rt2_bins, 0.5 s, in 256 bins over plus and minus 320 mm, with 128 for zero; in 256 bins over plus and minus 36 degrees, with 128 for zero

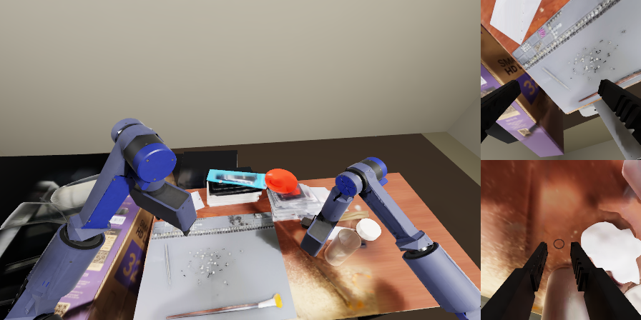R 631 -225 29, 0 -1 -100, 76 -65 0, 24. L 610 171 166, 0 0 -100, -45 -89 0, 82. Base. Camera 363 -2 654, 70 1 -72, 2 -100 1

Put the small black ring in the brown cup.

0 129 128 122 130 128 128 180 128 128 128 128 128 128 0 128 128 128
